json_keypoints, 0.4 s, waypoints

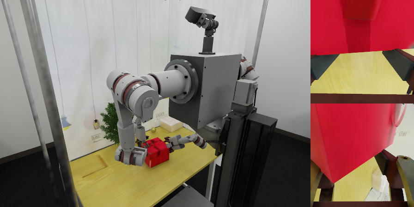R 319 -77 73, 79 -5 -61, 60 -5 80, 45. L 344 93 73, -22 0 -98, -97 12 22, 77. Camera -420 636 771, 72 -61 -34, -65 -76 0
{"right": {"points": [224.1, -70.7, 146.2, 299.6, -75.2, 47.5, 339.1, -78.7, 99.4]}, "left": {"points": [370.5, 92.3, 189.9, 297.3, 98.9, 83.4, 391.1, 87.0, 62.2]}}

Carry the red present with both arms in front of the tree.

{"right": {"points": [221.1, -81.5, 154.2, 296.8, -85.8, 55.8, 335.8, -89.5, 107.2]}, "left": {"points": [370.9, 103.8, 197.0, 297.2, 109.0, 90.6, 392.2, 98.0, 69.3]}}
